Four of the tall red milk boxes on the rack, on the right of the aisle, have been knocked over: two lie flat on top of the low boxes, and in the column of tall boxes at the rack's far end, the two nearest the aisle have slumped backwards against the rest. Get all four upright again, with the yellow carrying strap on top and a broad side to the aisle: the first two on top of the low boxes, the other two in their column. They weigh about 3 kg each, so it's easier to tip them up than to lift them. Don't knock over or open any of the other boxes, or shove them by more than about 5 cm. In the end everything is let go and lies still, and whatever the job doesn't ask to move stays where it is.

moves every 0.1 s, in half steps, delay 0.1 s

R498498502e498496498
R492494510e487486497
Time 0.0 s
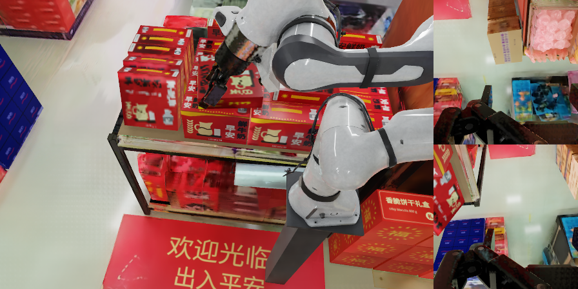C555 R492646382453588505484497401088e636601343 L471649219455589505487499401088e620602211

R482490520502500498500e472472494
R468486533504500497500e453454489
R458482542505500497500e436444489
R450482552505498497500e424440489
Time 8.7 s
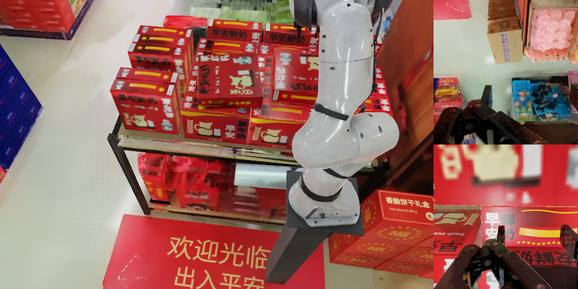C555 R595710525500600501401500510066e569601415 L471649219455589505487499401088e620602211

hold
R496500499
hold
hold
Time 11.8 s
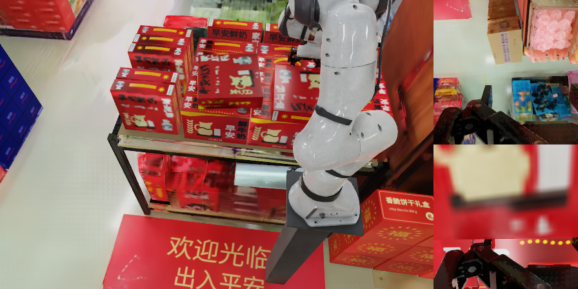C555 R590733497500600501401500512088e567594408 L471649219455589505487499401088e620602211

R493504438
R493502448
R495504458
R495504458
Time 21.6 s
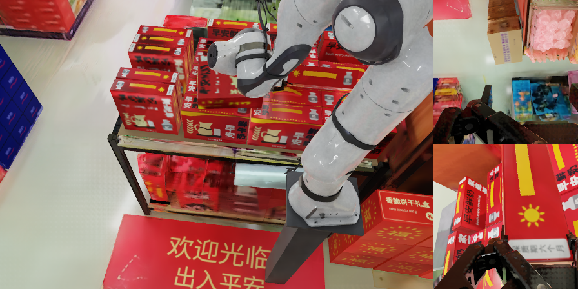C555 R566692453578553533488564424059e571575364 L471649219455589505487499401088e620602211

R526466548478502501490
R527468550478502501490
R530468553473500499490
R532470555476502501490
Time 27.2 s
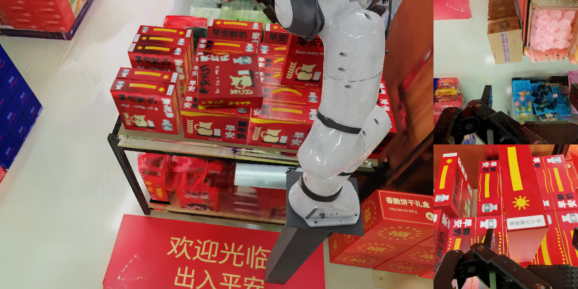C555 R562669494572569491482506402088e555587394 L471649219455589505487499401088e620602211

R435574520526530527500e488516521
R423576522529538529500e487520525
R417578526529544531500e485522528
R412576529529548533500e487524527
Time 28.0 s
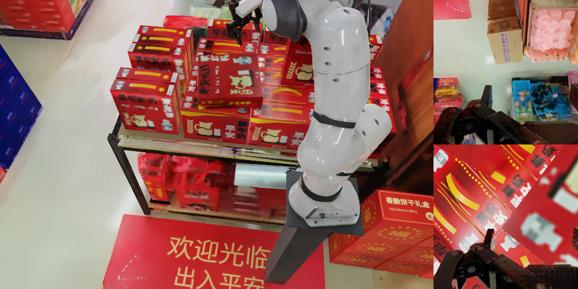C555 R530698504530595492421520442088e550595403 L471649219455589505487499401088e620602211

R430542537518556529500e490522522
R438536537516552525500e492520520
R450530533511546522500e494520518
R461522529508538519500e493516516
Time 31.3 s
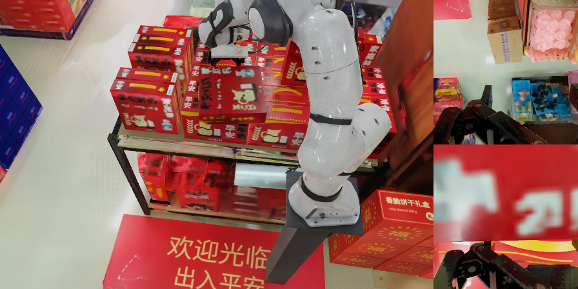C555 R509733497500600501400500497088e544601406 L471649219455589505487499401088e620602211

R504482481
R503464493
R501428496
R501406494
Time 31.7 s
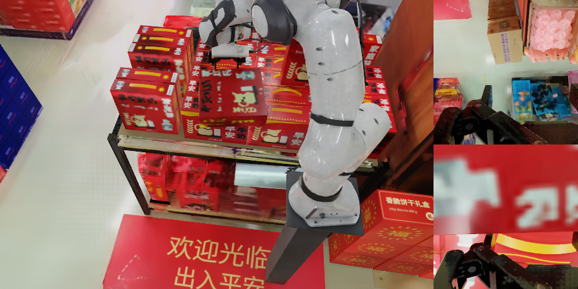C555 R509728496500600500400500497088e546597403 L471649219455589505487499401088e620602211

R502394481
R504394471
R503442477
R504486491
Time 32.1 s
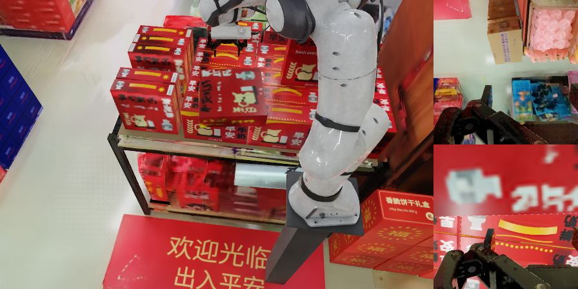C555 R509706492499600499400499497088e551589395 L471649219455589505487499401088e620602211

R502516502
R500508502
R498494500
R500496498
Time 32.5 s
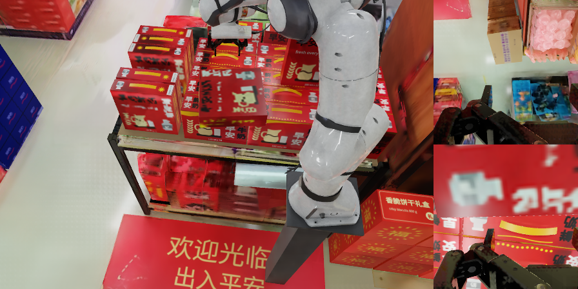C555 R509708492500600499400500497088e551589394 L471649219455589505487499401088e620602211

hold
hold
R493498487503500493500
R487496476505498487500
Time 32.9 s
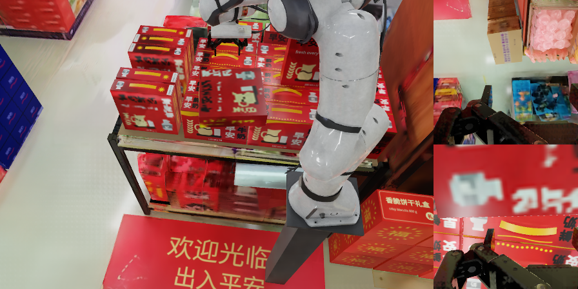C555 R509708492501600500400501497088e551588393 L471649219455589505487499401088e620602211

R472490455509494476500
R470486445510492469500
R467484440511490465500
R467486441511492465500
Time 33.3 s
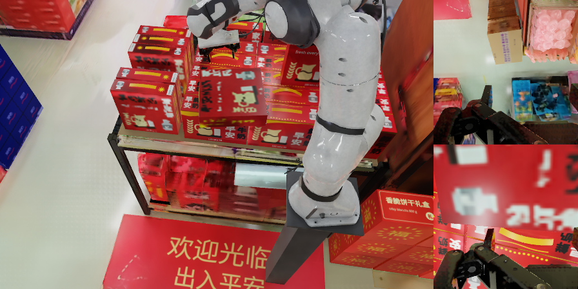C555 R503706482518598506402519492088e548587388 L471649219455589505487499401088e620602211

R482490465508496478500
R480492465508494478500
R480492461509492474500
R473494461508496478500
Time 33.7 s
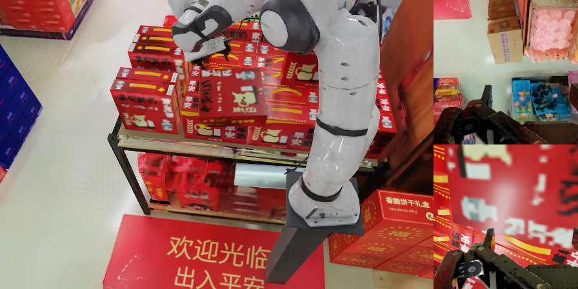C555 R499704473536592513408537489088e544587384 L471649219455589505487499401088e620602211

R469496460506496478500
R480494465506492472500
R476498462508494478500
R466500454510494478500
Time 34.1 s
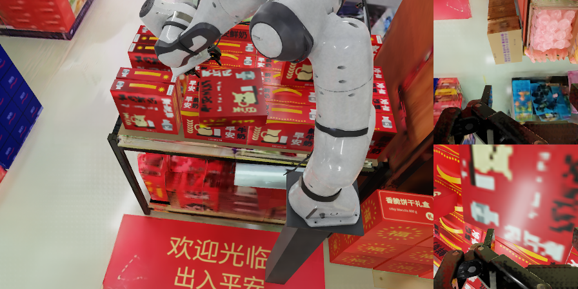C555 R493703464551584520417554487088e538589381 L471649219455589505487499401088e620602211

R478496464507492474500
R476498464506494478500
R466502456508496478500
R476500462509494474500
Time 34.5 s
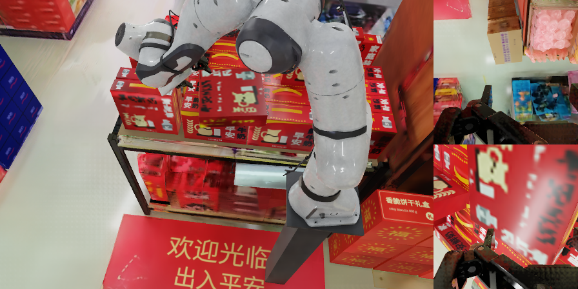C555 R487703454563572527428568487088e529593377 L471649219455589505487499401088e620602211

R474500463508494478500
R466506454508494478500
R473500461507494474500
R474502465505494476500
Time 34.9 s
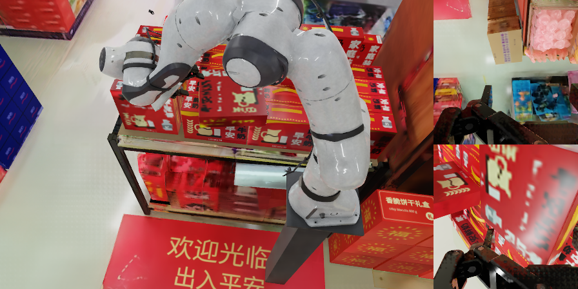C555 R483703447572560534440579487088e522598374 L471649219455589505487499401088e620602211

R466508454507494476500
R472502457507494474500
R474500463506494478500
R468512456509492476500
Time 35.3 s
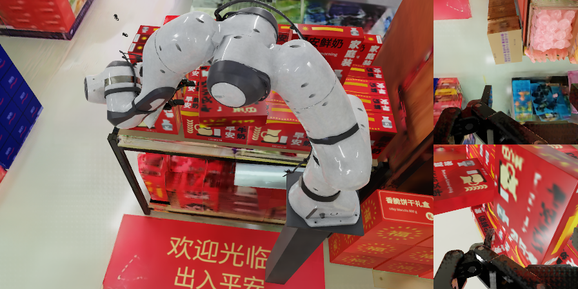C555 R477704437580544540456589489088e513608370 L471649219455589505487499401088e620602211

R471514459508494472500
R475512468506496478500
R475532470506494480500
R484538481506494478500
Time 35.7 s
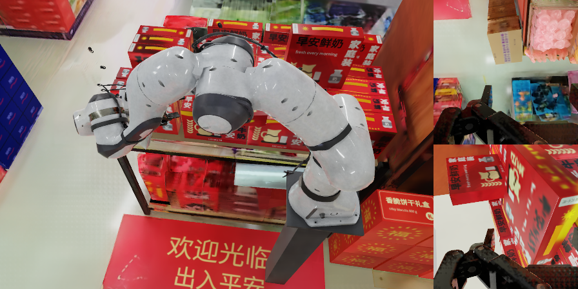C555 R472708429584528547472596493088e504621365 L471649219455589505487499401088e620602211

R486542482508494478500
R486556482508494480500
R493552495505498483500
R494564501504498481500
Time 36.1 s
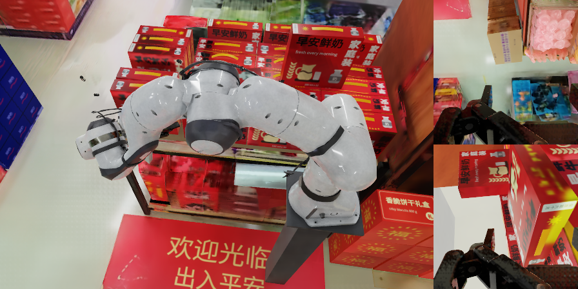C555 R470717426585513551487599497088e498635362 L471649219455589505487499401088e620602211

R496548499503496487500
R508536507502496489500
R525530519500498492500
R534546526502498489500
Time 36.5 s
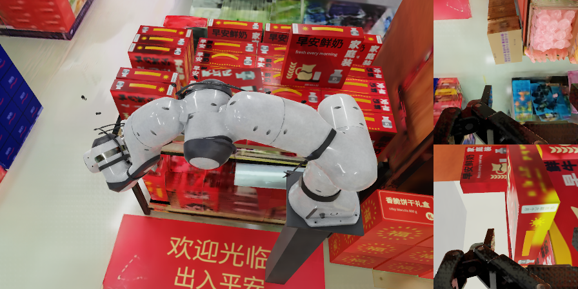C555 R471727426584504553496600499088e496648361 L471649219455589505487499401088e620602211

R545536529503498493500
R543506528
R545492531
R531498520
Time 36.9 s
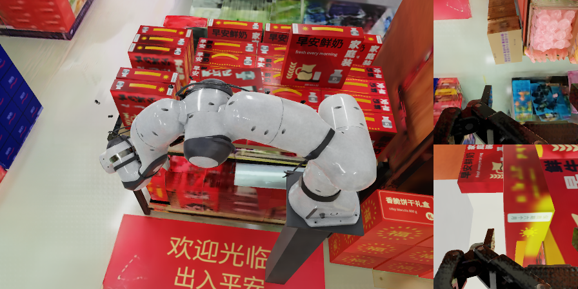C555 R479732432584500554500600500088e496649364 L471649219455589505487499401088e620602211

R523504512
R519502510
R524500515
R522500516
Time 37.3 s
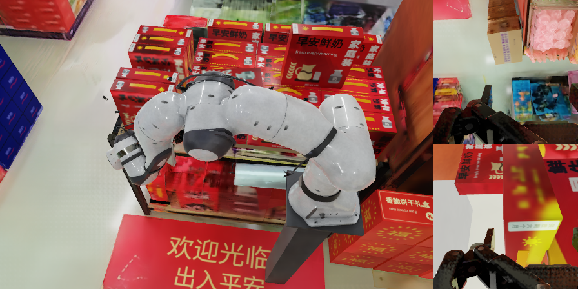C555 R484732436584500554500600500088e496644365 L471649219455589505487499401088e620602211

R516500509
R514500507
R514500507
R514500509
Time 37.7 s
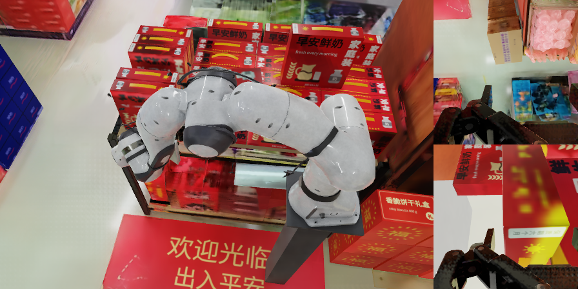C555 R488732438584500554500600500088e497642366 L471649219455589505487499401088e620602211

R512500508
R507500505
hold
hold
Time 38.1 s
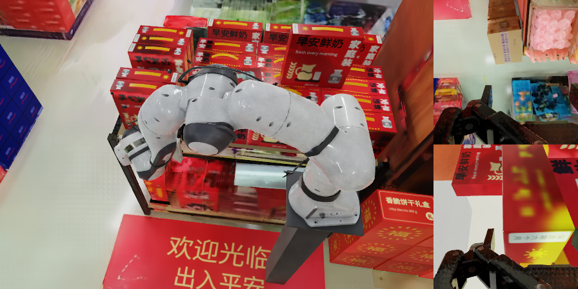C555 R490732439584500554500600500088e497641367 L471649219455589505487499401088e620602211

hold
hold
R508502500500500500460
R513502501500500500460
R511502502500500500460
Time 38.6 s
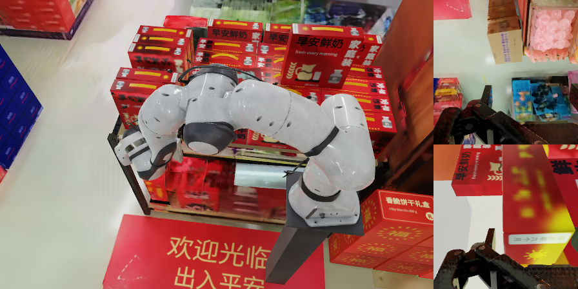C555 R490732439584500554500600500081e497640367 L471649219455589505487499401088e620602211

R504500501500500500460
R502502500500500500460
R504504501500500500460
R506490501499500506460
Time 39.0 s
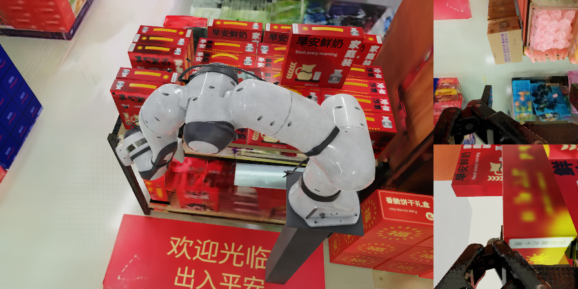C555 R491732439584500554500600500059e498639367 L471649219455589505487499401088e620602211

R509478502498500511460
R513454505496502521460
R516434507495504526460
R517416515494506532490
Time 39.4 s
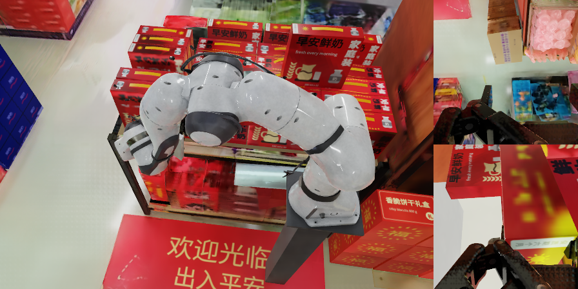C555 R492728439584510554489599498058e501629367 L471649219455589505487499401088e620602211

R517410521495508534490
R516414527497512533490
R516420529501514533490
R515430532502516530490
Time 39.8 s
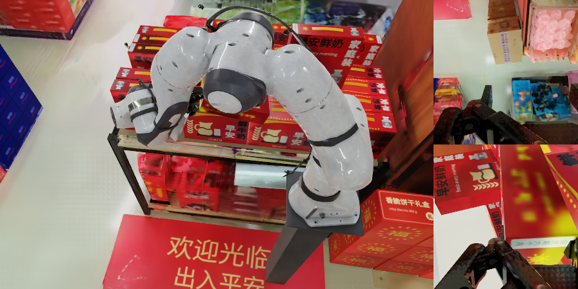C555 R494713443581534548463593497058e513607370 L471649219455589505487499401088e620602211

R513434532504518528490
R510438537504522528490
R508442539506524527490
R504446540505526525490
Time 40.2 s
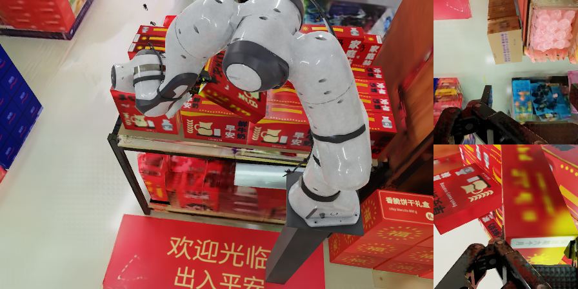C555 R495702449577551537443582506058e524596373 L471649219455589505487499401088e620602211

R504450540505528523490
R502454540506528521490
R500456541508530521490
R500460541510530518490
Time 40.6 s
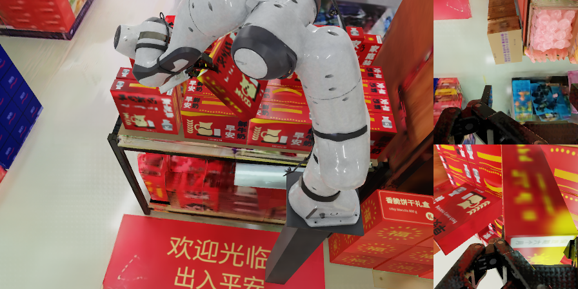C555 R495695456573564525431569522058e529593376 L471649219455589505487499401088e620602211

R498460541510532518490
R498464539512532516490
R496466538512532516490
R491468537513532514490
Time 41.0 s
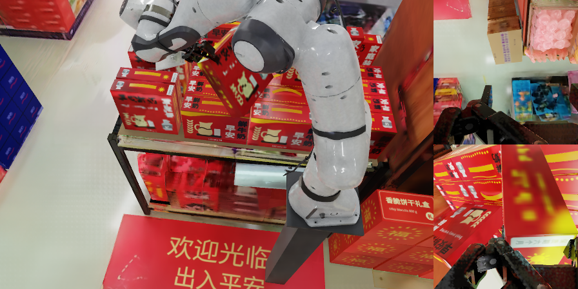C555 R496690464568572513431557543058e530593380 L471649219455589505487499401088e620602211

R487470537513532516490
R486470540513532514490
R486472540515532513490
R486474540515532513490
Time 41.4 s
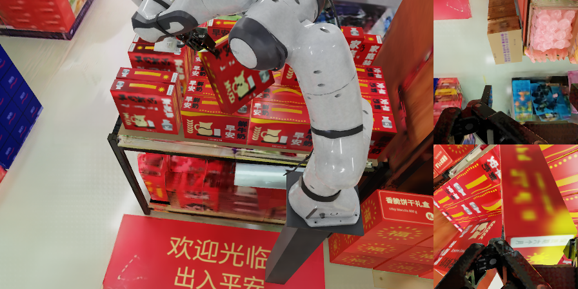C555 R496687471563578504439546565058e530596384 L471649219455589505487499401088e620602211

R484476538515532511490
R484476540517532511490
R484476540516532509490
R486478540516532509490
